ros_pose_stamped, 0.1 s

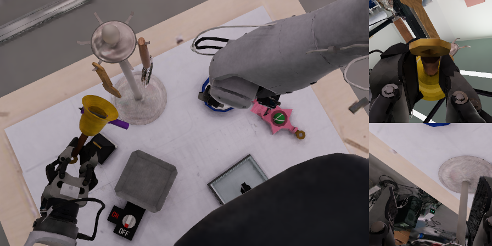R 427 -161 196, 25 -4 -97, -68 70 -21, 69. L 407 150 307, 78 -58 -23, 61 64 46, 14. Camera 195 35 1134, 19 -10 -98, -45 -89 0
right_pose: {position: {x: 0.4267, y: -0.1606, z: 0.1960}, orientation: {x: -0.379, y: 0.916, z: -0.069, w: 0.110}}
right_gripper: {position: 0.0692}
left_pose: {position: {x: 0.4074, y: 0.1505, z: 0.3070}, orientation: {x: 0.422, y: 0.660, z: -0.045, w: 0.620}}
left_gripper: {position: 0.0136}

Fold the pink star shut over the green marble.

right_pose: {position: {x: 0.4282, y: -0.1910, z: 0.1735}, orientation: {x: -0.335, y: 0.937, z: -0.054, w: 0.083}}
right_gripper: {position: 0.0696}
left_pose: {position: {x: 0.4042, y: 0.1502, z: 0.3184}, orientation: {x: 0.471, y: 0.646, z: -0.037, w: 0.600}}
left_gripper: {position: 0.0000}
